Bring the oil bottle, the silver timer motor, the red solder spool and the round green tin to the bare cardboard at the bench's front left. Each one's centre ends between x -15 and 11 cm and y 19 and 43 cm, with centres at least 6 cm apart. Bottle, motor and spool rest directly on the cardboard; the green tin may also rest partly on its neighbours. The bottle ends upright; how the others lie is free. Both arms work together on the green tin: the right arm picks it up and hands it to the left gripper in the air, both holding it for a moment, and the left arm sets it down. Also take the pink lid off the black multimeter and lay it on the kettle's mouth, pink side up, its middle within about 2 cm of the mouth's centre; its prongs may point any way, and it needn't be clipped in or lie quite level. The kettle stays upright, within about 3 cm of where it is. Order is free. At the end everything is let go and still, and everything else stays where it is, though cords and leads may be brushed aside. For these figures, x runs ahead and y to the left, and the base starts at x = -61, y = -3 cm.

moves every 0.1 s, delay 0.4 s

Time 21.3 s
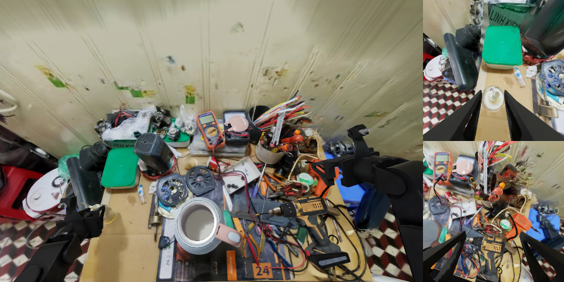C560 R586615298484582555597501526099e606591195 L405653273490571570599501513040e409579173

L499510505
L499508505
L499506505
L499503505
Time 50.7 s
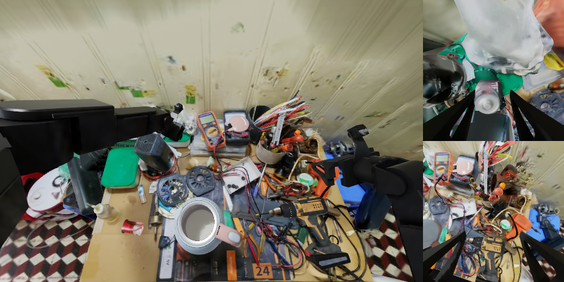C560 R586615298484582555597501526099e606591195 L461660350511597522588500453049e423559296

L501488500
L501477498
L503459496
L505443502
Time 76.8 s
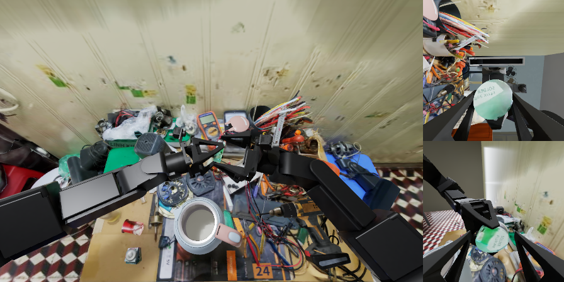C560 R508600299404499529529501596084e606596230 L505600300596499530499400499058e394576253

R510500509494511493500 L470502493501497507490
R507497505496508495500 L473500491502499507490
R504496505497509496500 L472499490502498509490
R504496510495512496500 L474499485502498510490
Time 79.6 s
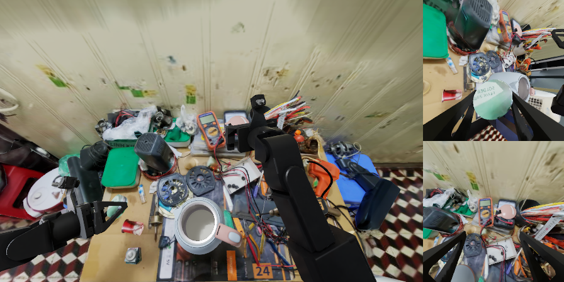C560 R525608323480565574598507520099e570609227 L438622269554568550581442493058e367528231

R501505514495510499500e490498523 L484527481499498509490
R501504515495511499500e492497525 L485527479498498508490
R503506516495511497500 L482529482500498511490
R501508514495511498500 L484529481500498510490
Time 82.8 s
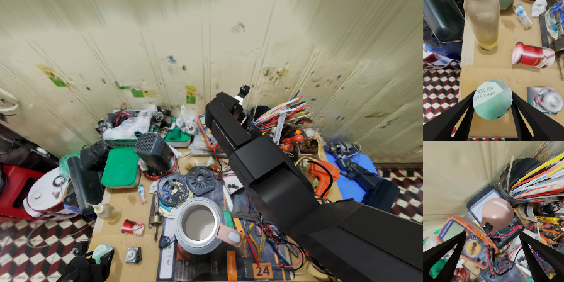C560 R524637353527589538580502440099e546593274 L409676241500582557600499501058e379565221

R508506505e507495509 L501508506
R512502509501500497500 L501508506
R517504508 L500508505
R517506506 L501508506
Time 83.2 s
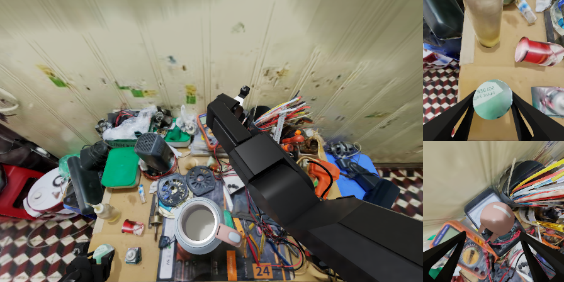C560 R525640354526589537579502439099e546592275 L408678241500582557600499501058e380567220

R516504504 L500505506
R513501504 L500502507
R512498504 L500501506
R512498504 L501501506
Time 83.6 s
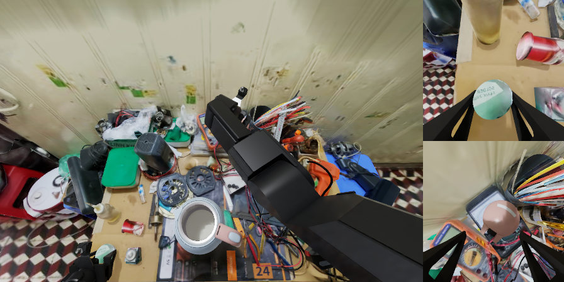C560 R525642356527589538580501440099e546591277 L408681241500582557600499501058e381569220

R512498505 L500501506
R512498504 L501501506
R511498503 L501500507
R507499502 L501500507
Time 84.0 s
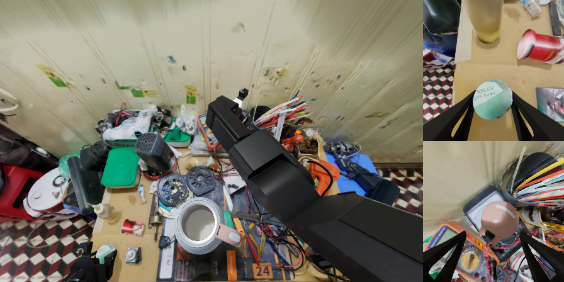C560 R525642356527589537580501440099e546591277 L408682241500582557600499501058e382570220

R502499502 L501500507
L501500507
L501500507
L501500506
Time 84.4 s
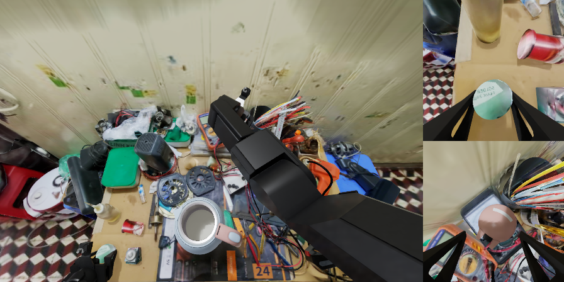C560 R528642357528588537579500439099e547591277 L408682241500582557600499501058e382570220

L501500507
L501500506501500501521
L501500506501500501521
L502500506501500500519
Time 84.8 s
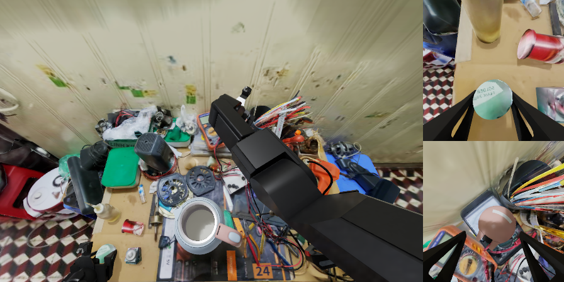C560 R528642357528588538579501439099e547590277 L408682241500582557600499501058e382570220

L506501506501500498505
L507501506
L507501506
L508501506
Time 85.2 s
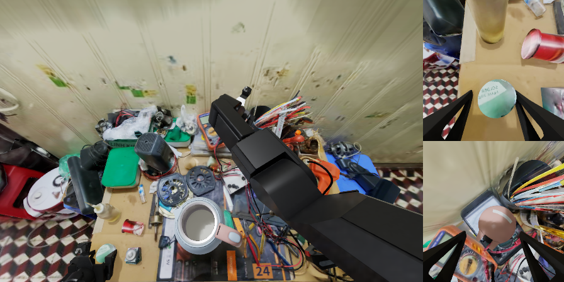C560 R528642357528588538579501439099e547590277 L406681241498582557600502501076e382570221

R503504499 L508491505
R507507500 L507480504
R507510499 L507467503
R509511499 L498461498
R509511499 L500463494
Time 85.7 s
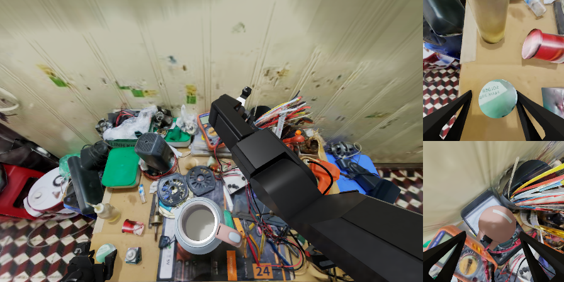C560 R529642357528588538579501439099e547591277 L407681241498582557600502501077e381568221

R508510500e508497505 L505467491
R507510500e508496506 L504471494
R511503504501500497500 L502475496
R508502504 L500480496
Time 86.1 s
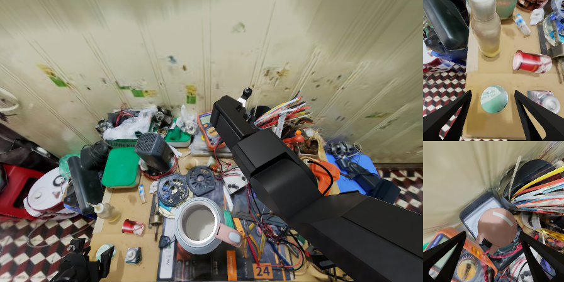C560 R530644358528588539580501439099e548590277 L407668243499581558600501500077e376560222

R506504502 L501484496
R505503501 L500489496
R504502502 L499491496
R504503503e506495507 L498491497
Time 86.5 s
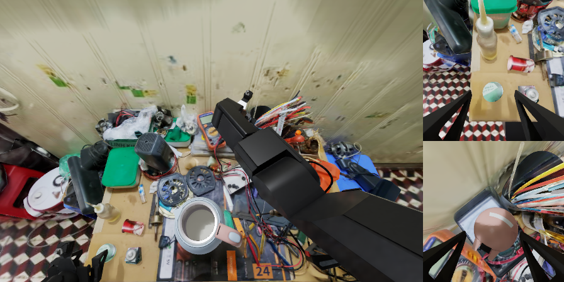C560 R531647358528588538579501439099e549590278 L408659242500581558600500500077e373553223

R504504502e506495508 L498490497
R510500505501499496500 L498490497
R509502503 L499490496
R507503502 L499491496
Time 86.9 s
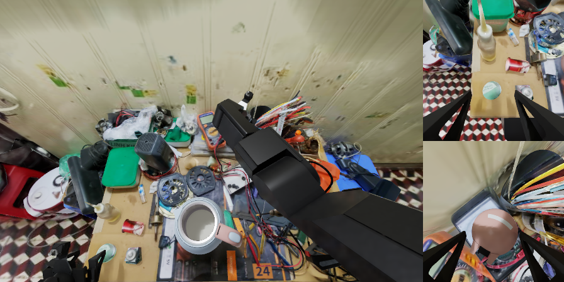C560 R530649358525589537579503438099e549589279 L409656241501581558600499500077e372550223

R504502501 L499494497
R503500502 L498496498
R503499502 L498498497
R502499502 L498498497
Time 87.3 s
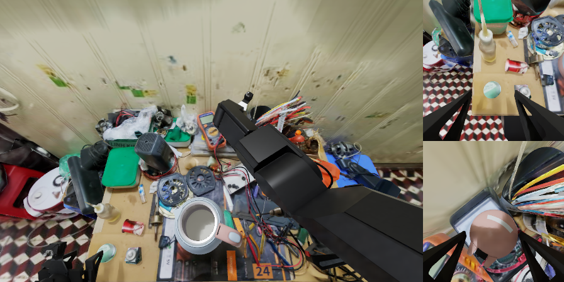C560 R532650359528588538579501439099e550588280 L409653241501581558600499500077e371548223

R502500501 L498498497
R502500501 L498498497
R503500501 L498498498
R503500501
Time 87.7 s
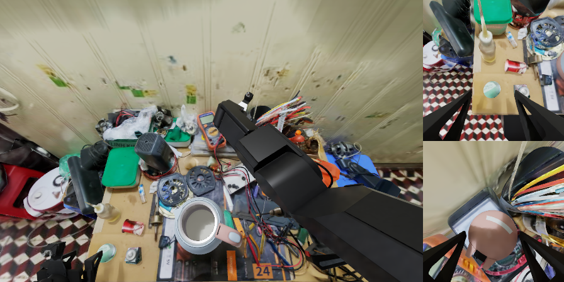C560 R532650359528588538579501439099e550588281 L409653241501581558600499500077e371548224

R503500501
hold
hold
hold
